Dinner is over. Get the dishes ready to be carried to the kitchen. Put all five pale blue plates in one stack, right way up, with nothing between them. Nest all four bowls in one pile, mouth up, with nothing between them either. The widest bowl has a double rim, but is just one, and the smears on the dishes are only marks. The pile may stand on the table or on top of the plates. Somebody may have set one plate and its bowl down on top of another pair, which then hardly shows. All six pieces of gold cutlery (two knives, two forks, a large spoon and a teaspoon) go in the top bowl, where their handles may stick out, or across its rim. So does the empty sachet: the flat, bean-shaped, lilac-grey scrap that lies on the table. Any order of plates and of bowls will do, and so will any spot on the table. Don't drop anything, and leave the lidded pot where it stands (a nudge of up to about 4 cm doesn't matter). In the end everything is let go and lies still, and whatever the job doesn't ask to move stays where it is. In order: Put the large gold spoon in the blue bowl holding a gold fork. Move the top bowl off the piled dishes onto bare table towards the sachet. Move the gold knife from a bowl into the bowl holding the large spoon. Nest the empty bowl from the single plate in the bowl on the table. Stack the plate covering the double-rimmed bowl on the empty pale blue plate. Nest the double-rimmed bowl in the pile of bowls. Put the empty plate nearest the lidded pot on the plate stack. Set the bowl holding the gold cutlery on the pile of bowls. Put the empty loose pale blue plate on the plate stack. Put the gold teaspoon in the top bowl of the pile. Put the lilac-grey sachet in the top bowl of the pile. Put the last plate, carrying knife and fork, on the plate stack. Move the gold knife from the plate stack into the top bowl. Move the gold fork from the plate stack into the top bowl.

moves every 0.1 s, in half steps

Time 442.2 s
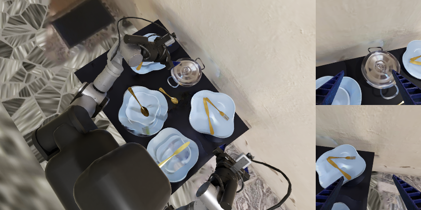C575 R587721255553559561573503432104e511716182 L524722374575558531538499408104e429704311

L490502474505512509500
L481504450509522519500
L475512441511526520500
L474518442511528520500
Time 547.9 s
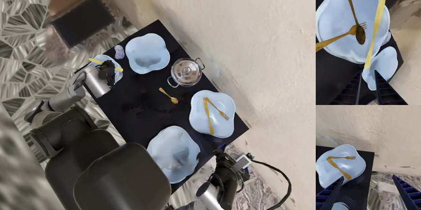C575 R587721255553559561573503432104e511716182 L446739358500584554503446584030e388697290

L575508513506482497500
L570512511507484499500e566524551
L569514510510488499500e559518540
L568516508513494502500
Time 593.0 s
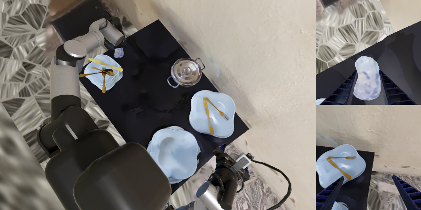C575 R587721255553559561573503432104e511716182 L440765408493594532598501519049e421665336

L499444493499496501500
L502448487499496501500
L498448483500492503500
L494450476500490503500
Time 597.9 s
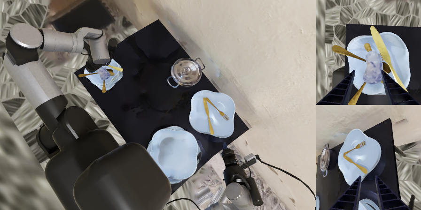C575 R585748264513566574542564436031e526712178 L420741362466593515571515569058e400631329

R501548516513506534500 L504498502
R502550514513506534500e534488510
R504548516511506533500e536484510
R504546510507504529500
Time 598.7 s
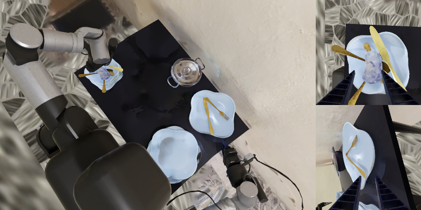C575 R585763269495557582513581444031e536707185 L421741362467593515571514569058e400631329

R504516502503502509500
R504510504504502507500
R503510503503502509500
R504510502501502507500
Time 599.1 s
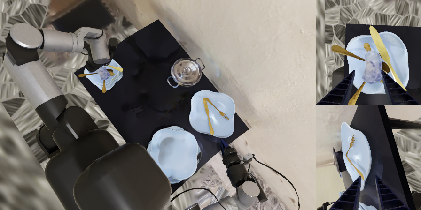C575 R586765269492556583508583445031e538706187 L421741362467593515571514569058e400631329

R504510502503502506500
R501508501
R503504500
Re507496493
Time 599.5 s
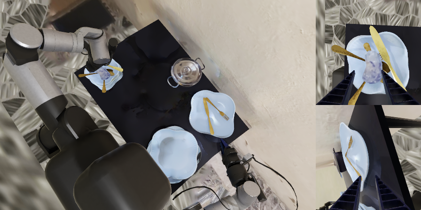C575 R586766270492554584506584446031e540705188 L421741362467593515571514569058e400631329

Re506496492
R497504497
hold
hold
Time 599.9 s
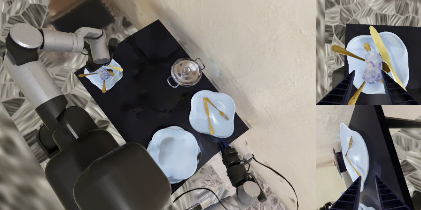C575 R586767270492555583506584446031e540705187 L421741362467593515571514569058e400631329

hold
hold
hold
hold
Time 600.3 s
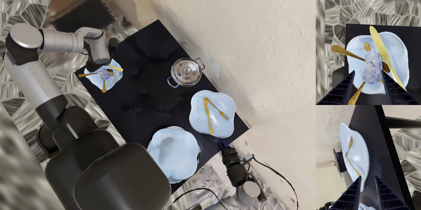C575 R586766270492554583506584446031e540705187 L421741362467593515571514569058e400631329

R499510514
R500520530
R494516538
R494508535
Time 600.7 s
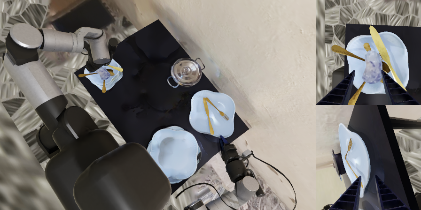C575 R586769275492554584506584446031e542703192 L421741362467593515571514569058e400631329

R495504532
R495502532
R493500531
R495500532
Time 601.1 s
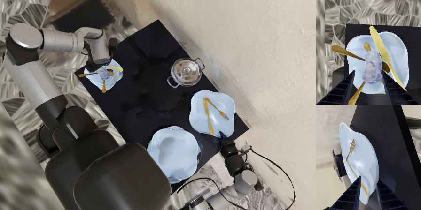C575 R586769281492554584506584446031e543702196 L421741362467593515571514569058e400631329

R495500521
R495500507
R497502500499500501469
R499502501499500501469
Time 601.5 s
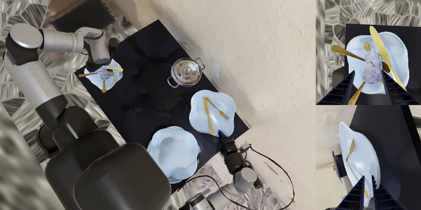C575 R585770283492555583505584445011e543701197 L421741362467593515571514569058e400631329

R500498503501500501484
R500496503
R501496501
R501496501
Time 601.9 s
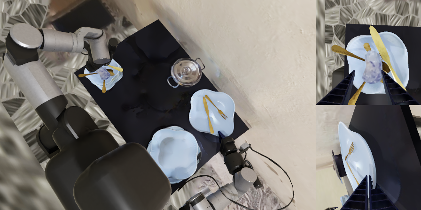C575 R585770283492555583505584445005e543701197 L421741362467593515571514569058e400631329

R499484499
R495474494506500500496
R490470490516498499496
R488468487524500502496
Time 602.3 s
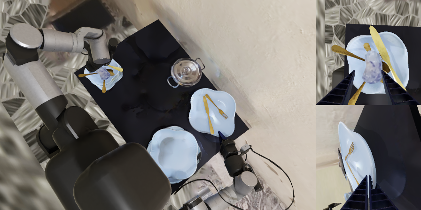C575 R584764281491548587505588452005e541703194 L421741362467593515571514569058e400631329

R495480491515502502496
R497496497
hold
Re506496495
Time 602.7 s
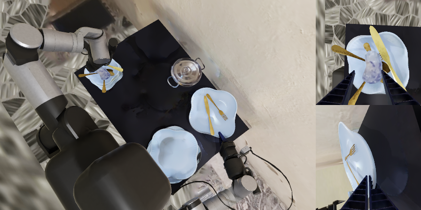C575 R583762281491544589504590456005e540705192 L421741362467593515571514569058e400631329

Re506496495
R499504499
hold
hold
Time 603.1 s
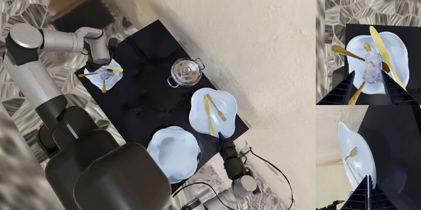C575 R583763281491544589504590456005e540704192 L421741362467593515571514569058e400631329

hold
hold
hold
hold
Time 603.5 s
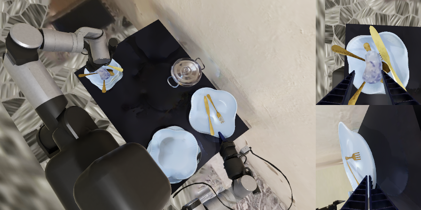C575 R583763281491544589504590456005e540704192 L421741362467593515571514569058e400631329

hold
hold
hold
hold
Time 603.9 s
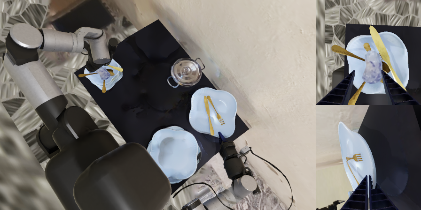C575 R583763281491544589504590456005e540705191 L421741362467593515571514569058e400631329

hold
hold
R490478490497496500496
R481456479494494500496
R470460468494494497496
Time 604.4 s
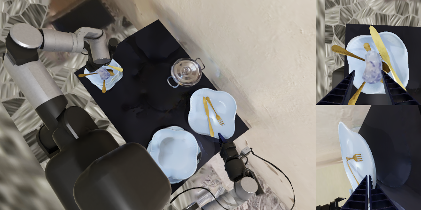C575 R581757278489546588504589454005e537706187 L421741362467593515571514569058e400631329

R462474462496494496496
R458486457494494497496
R461486457494494497496
R461488457494494497496
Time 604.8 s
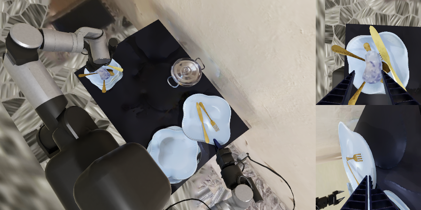C575 R572754270486549586508587451005e531710177 L421741362467593515571514569058e400631329

R461490457494496500496
R461494457496496498496
R459496456e468502451
R459498456e462502450
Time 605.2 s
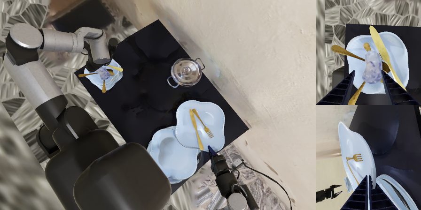C575 R564752261485551584510586449005e524711169 L421741362467593515571514569058e400631329

R458502457
R458500457
R461500457
R461500457
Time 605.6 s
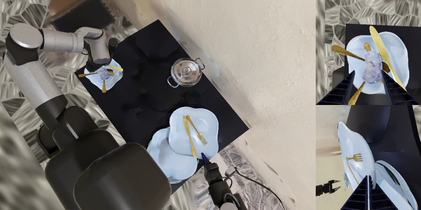C575 R556752252484552584510586449005e515711161 L421741362467593515571514569058e400631329

R459500456
R459500456
R459502456
R459502459
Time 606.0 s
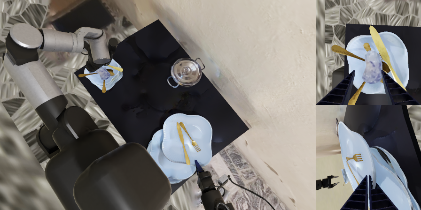C575 R547753243484552584510586449005e506709154 L421741362467593515571514569058e400631329

R459502459
R459500456
R459502456e458478463
R476502474e478482474
